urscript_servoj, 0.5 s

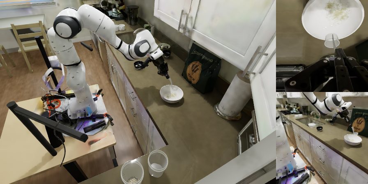R joints -9 -5 -8 -133 -45 153 70, 574 -205 388, 39 -43 -81, 76 65 2, 3. Camera 69 -880 1013, 28 67 -69, 92 -39 0
servoj([-0.1560, -0.0913, -0.1439, -2.3215, -0.7796, 2.6766, 1.2244])
rq_move(248)

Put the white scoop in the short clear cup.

servoj([-0.1497, -0.1130, -0.1423, -2.3277, -0.7416, 2.6502, 1.1674])
rq_move(254)
